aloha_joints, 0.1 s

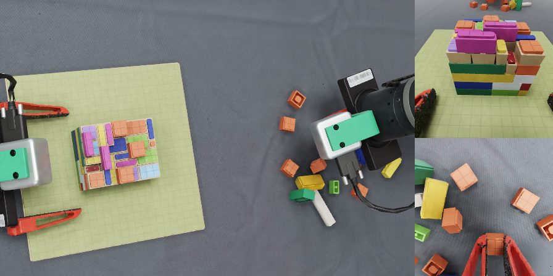R joints 18 130 -71 -11 -70 -51, 390 -266 23, -6 20 -98, 94 33 1, 14. L joints 4 139 -81 -53 17 100, 356 57 9, 10 -93 -34, -99 -11 0, 98. Camera 303 190 704, 10 -39 -91, -5 -92 39
[0.063, 2.429, -1.416, -0.920, 0.296, 1.746, 1.00, 0.307, 2.262, -1.246, -0.198, -1.216, -0.883, 0.14]

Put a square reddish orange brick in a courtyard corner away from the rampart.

[0.074, 2.429, -1.421, -0.900, 0.290, 1.734, 1.00, 0.312, 2.259, -1.242, -0.194, -1.226, -0.880, 0.00]
